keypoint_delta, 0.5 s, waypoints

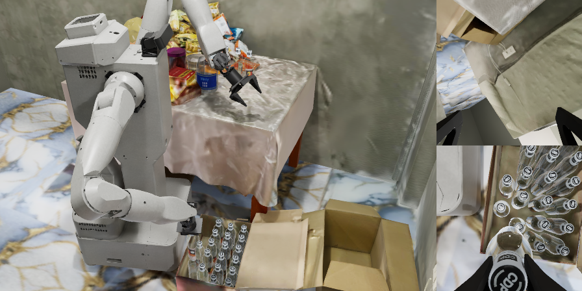R -112 1269 1194, 7 91 41, 99 -2 -11, 29. L 148 800 1539, 67 62 -40, 72 -45 52, 88. Camera 1678, 0 56 83, 100 0 0

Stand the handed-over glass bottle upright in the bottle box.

R485519500525499498467501505 L496508502500506502489507500
